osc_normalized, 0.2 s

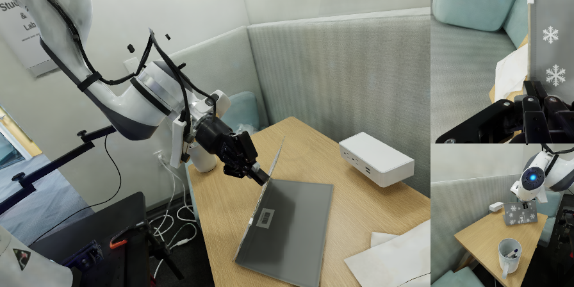R 474 -22 164, 24 -80 -54, -39 43 -81, 4. Camera 375 -363 472, 11 87 -48, 87 -32 -37

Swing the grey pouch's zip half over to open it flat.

[-0.072, 0.086, 0.044, -0.170, -0.151, 0.000, 1.00]
